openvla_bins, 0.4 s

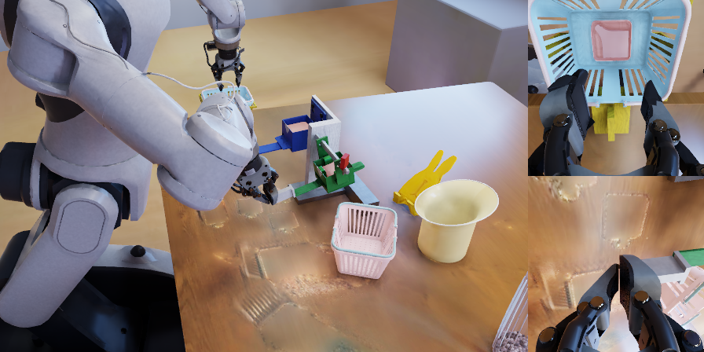R 10 54 1189, 35 67 65, 87 -50 4, 0. L -113 -295 1703, -2 71 71, 96 -18 21, 48. Camera 822, 0 -81 -59

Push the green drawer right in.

133 127 129 128 128 128 0 128 128 128 128 128 128 102
